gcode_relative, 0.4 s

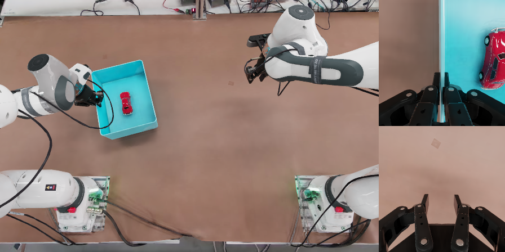R 444 -226 199, -2 10 -99, 25 -96 -10, 46. L 377 460 117, 5 -13 -99, 26 -96 13, 5. Camera -49 35 1036, 33 2 -94, 0 -100 -2

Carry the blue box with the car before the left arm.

T1 G91 G1 X0.0 Y0.0 Z0.0 A0.0 B0.0 C0.0 S44.6
T2 G91 G1 X-0.5 Y13.1 Z-25.6 A0.9 B0.3 C-0.4 S0.2
